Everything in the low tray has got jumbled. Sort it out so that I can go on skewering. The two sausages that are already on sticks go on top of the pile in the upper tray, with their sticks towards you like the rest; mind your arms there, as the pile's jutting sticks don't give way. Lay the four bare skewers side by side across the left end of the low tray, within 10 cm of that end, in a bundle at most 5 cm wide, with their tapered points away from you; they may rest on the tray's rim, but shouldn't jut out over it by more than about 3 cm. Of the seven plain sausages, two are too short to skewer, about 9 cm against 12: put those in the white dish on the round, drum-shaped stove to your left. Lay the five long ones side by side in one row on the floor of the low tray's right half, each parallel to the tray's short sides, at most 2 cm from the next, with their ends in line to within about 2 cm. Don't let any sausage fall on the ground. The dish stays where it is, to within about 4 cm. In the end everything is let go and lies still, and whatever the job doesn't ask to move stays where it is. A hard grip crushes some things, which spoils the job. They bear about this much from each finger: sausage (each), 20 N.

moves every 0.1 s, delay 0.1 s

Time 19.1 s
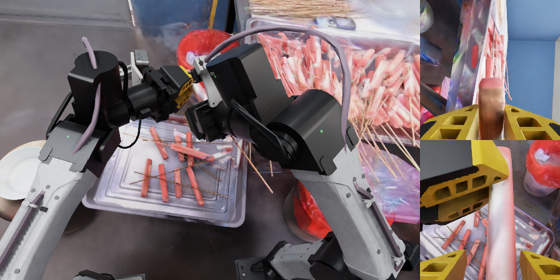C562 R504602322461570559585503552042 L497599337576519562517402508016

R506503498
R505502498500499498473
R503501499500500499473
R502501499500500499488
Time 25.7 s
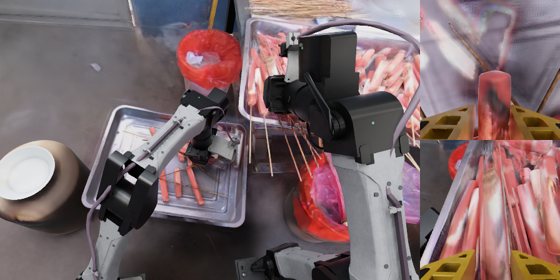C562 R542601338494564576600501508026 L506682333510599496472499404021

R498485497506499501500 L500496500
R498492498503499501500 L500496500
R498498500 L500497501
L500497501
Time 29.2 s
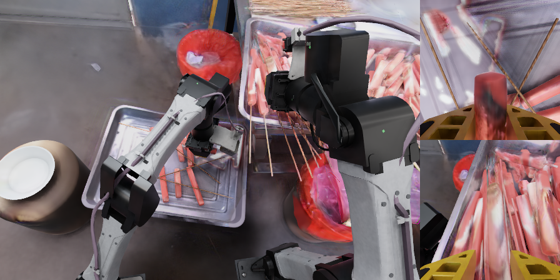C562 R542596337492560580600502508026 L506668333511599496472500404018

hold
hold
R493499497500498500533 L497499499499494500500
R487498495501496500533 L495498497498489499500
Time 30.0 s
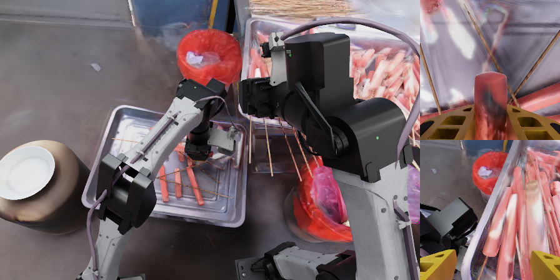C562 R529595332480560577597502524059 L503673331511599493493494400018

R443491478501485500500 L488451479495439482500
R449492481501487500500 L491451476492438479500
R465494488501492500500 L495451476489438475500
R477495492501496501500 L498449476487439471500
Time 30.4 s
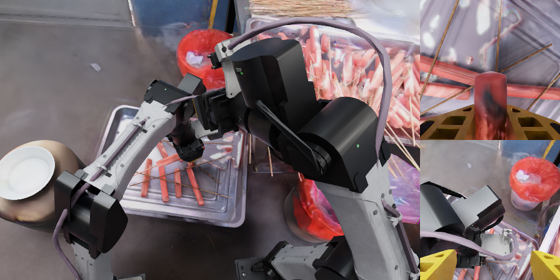C562 R508592323462559571589502546059 L498661327527596503547489413018

R491497497 L502442477486442466500
R498497500 L504436477485445462500
R502498502 L507429479484450457500
R502499502 L508425480483455454500
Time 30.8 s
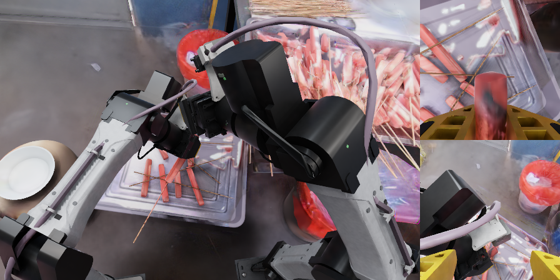C562 R503591321459559570587502550059 L498645324550584521580464451018

R502500501 L508422485483461452500
R502500501 L507422489482466451500
R502500501 L504427500482471452500
L501433508481475453500
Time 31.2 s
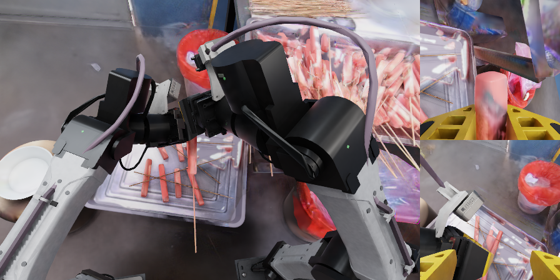C562 R504591321460559570588502548059 L500619325572553544565426483018

L498448518483479459500
L496461523484482463500
L495476519486487473500
L495488516487490480500
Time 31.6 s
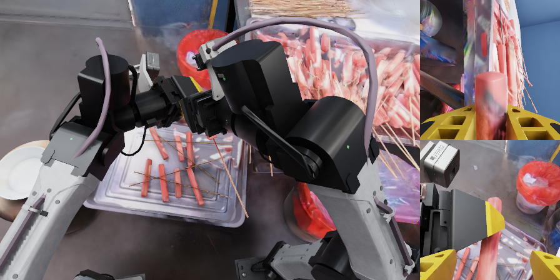C562 R504591321461558571588502547059 L500602333578525558534406495018

L496499510490494489500
L495503505492496494500
L495502502495497497500
L495501500497498498500
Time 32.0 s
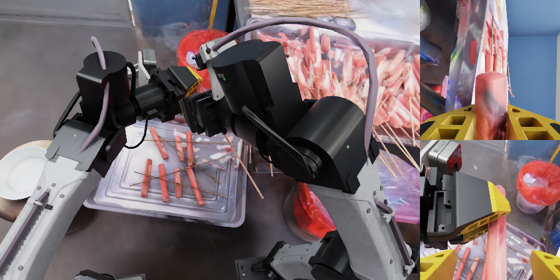C562 R504591321461558571588502547059 L500599337578519560519402506018

L496500500498498498500
L496500500
L496500499
L497498499
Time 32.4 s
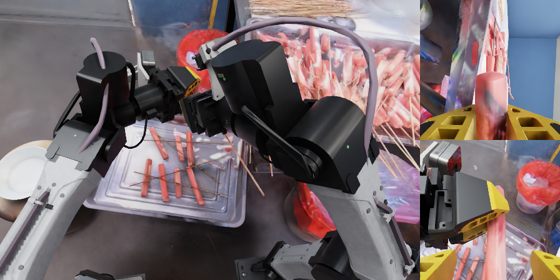C562 R504591321461558571588502547059 L499599337577519561518402508018

L498496498
L499495497
L499496497
L499496497
L499496497
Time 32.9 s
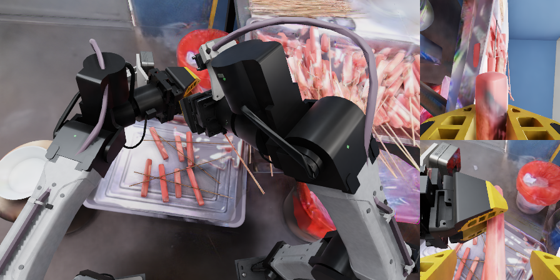C562 R504591321461558571588502547059 L499600337577519561517402509018

L500497498
hold
hold
hold
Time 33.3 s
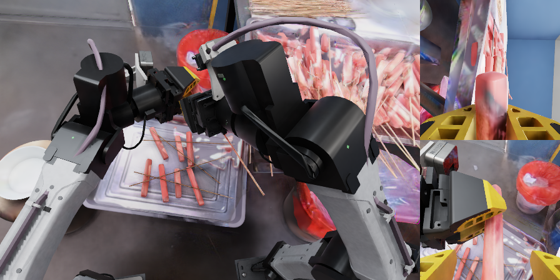C562 R504591321461558571588502547059 L499599337577518561517402508018

R500504500499500499482
R500507500498500498482
R500515499495501497492
R500522499492502496500
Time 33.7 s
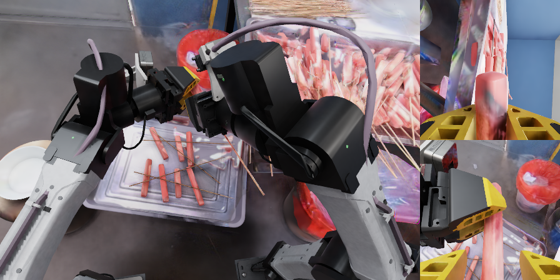C562 R504591321461559571588502547041 L499599337577518561517402508018

R499526500490502496500
R498526501490502496500
R497523502492501497500
R497519503494501499500
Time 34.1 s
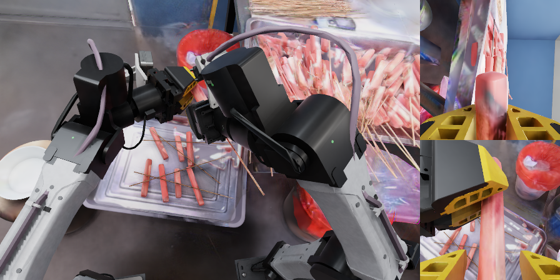C562 R505599320466568565589500546041 L498599337577518561517402508018

R498512502496501500500
R498507502
R499502502
R500501502
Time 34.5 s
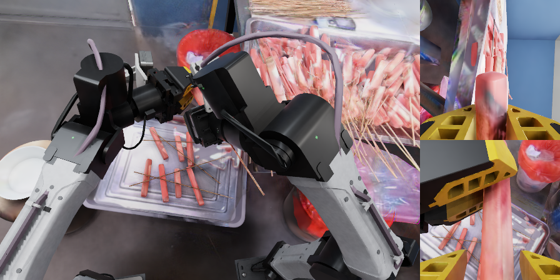C562 R504603320468571562589500546041 L498599337577518562517402508018

R500499502
R500499502
R500499502500501502473
R501499501500501501473
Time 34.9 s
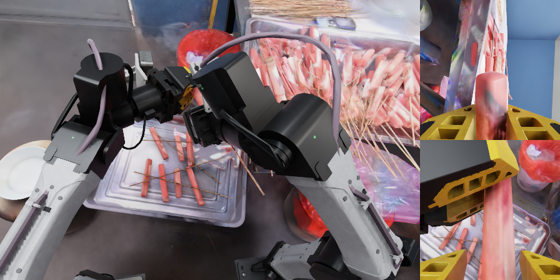C562 R504603320467571562589501546034 L498599337577518562517402508018

R501499501500501501488
hold
hold
hold
L500500500500500500528
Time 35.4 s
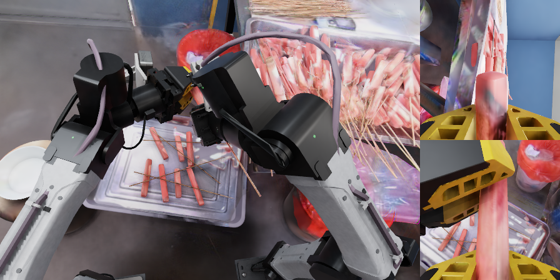C562 R504603321468571563589501545017 L498599337577518562517402508018

L500500500500500500528
L500500500500500500514
R502499501
R502499501
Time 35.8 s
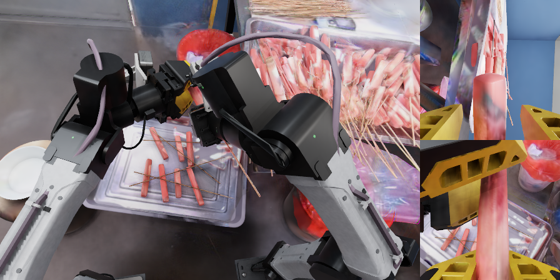C562 R503603320467571562589502546017 L498599337577518562517402508045

hold
L496499497
L491498494
R507498503501501499500 L480496484501500502500
R513496505501503499500 L469496476501500504500
R527491510500506499500 L465501472505501515500
R539487513500508499500 L467506473509502524500
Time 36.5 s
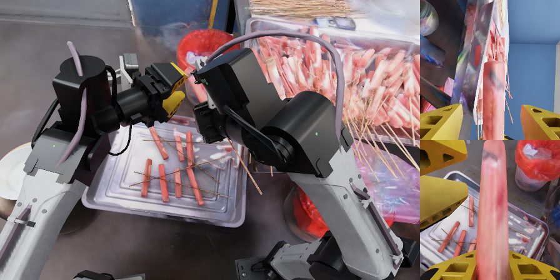C562 R507603322469572563591502542017 L491598332573522564520403510045

R550481519501510500500 L474516482519507538500
R554482522500511500500 L479518489529511548500
R556489524499511499500 L483530495530518555500
R553496526498510499500 L484540499526523560500
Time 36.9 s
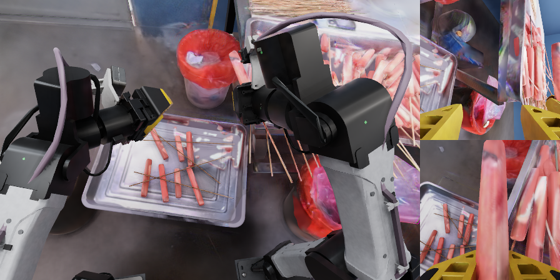C562 R524598328479571567596503527017 L484606325567540562548413504045

R549504524497508498500 L489550503520531560500
R544507523497506499500 L494560507513536560500
R531512517496503499500 L496568506506542556500
R520516514496500499500 L497570504501546553500
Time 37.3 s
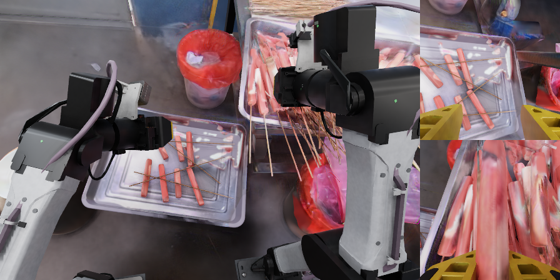C562 R547598337494572569600502507017 L480627322549572549587460472045

R506522509495498500500 L498569501497550547500
R500524505494497500500 L500569499493552543500
R496516499496496500500 L500564497490551538470
R496516498495496500500 L500560495488549534470
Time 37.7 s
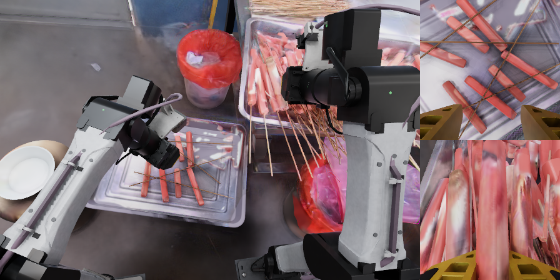C562 R551602341495573568600502504017 L481652320525595518574494433038

R496515498494497499500 L499543497491539525486
R496515498494497499500 L499530499494529518500
R496515498493497499500 L499512502498517510500
R496515498493497499500 L500504502499510505500
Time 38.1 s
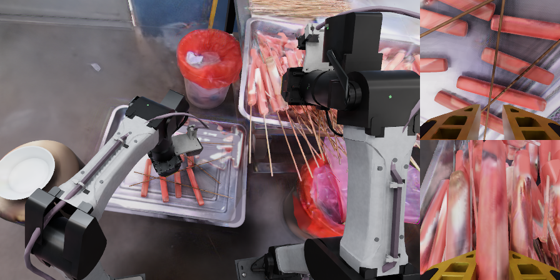C562 R551602341495572569600503504017 L481667318504600501544499410016

R496515499493497499500 L500500503500505502500
R496515498493497499500 L501501502499503502500
R497514499494497499500 L502501501
R497513500494497499500 L502501501
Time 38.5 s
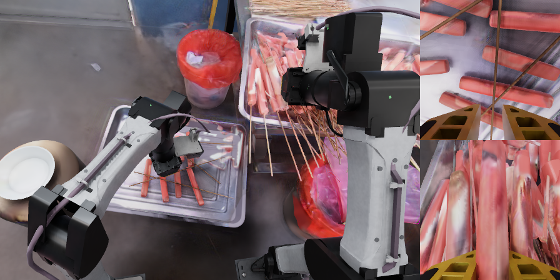C562 R551602341495572569600502505017 L481668318501600501539501408016

R497513500494497499500 L502502500
R497513500494497499500 L501501500
R497513500494497500500
R496513500494497500500
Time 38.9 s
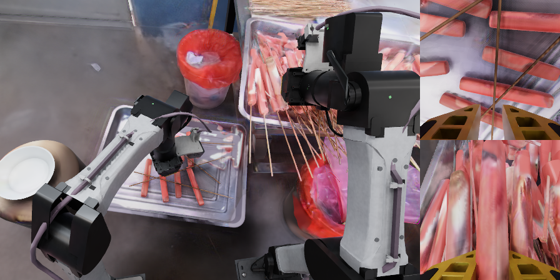C562 R551602341495572569600502505017 L481668318500600500538500408016

R496513500494497500500
R496513500494497500500
R496513500494497500511 L500505500
R496513500494497500511 L500509500500501500500
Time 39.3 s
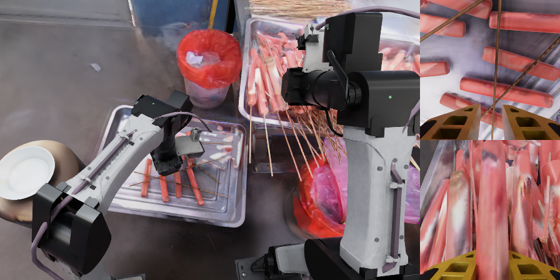C562 R550602341495572569600502505019 L481668318500600500538500407016

R497514500494498499506 L500519499499502500500
R500512502495500499500 L499530498499503500500
R500508501497500499500 L497535493497502501500
R500504501499500499500 L496534492496502501500
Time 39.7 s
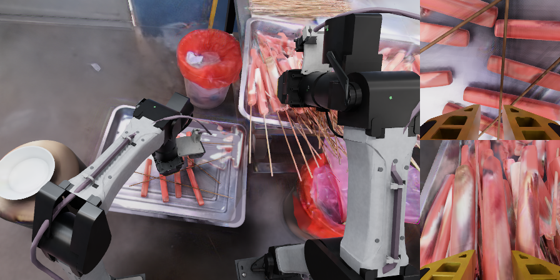C562 R550602340493573568600503508026 L482672320501600502536502407016

R499495498503500499500 L497527493497501501500
R500485494507500500500 L497522493
R501476483512500500500 L497516493
R501468473517500501500 L498513493
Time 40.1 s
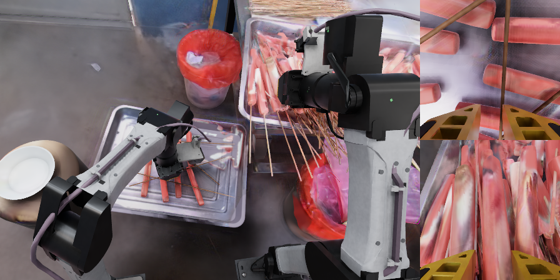C562 R550602339493572569600503508026 L481678320501600502535501406016

R502466461519500501500 L498511493
R502470454518500500500 L497511493
R501479463514500500500 L497511493
R501485476511500500500 L498510493
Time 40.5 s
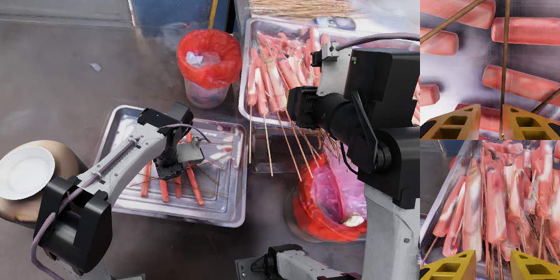C562 R551594325491559580600503509026 L481679320501600502535501406016

R501491492506501500500 L497510493
R500493499504501500500 L498509493
R499495504 L498509493497500501484
R500495504 L498509494497500501484
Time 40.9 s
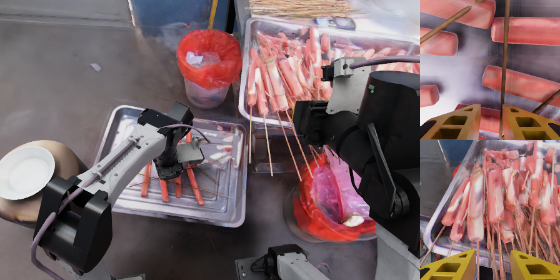C562 R551592320491554584600503509026 L482679319501600501535500406009

R500494503 L496506497
R500494503 L495503499
R500495502 L495495499
R500496501 L496486499
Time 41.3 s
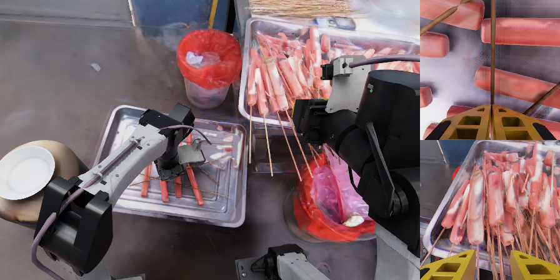C562 R551591320491553585600502509026 L482679318501600500534500406000

R500497501 L496479500
R500497501 L499474505
R500497500 L499477506503499499500
R500498500 L499482506503499499500
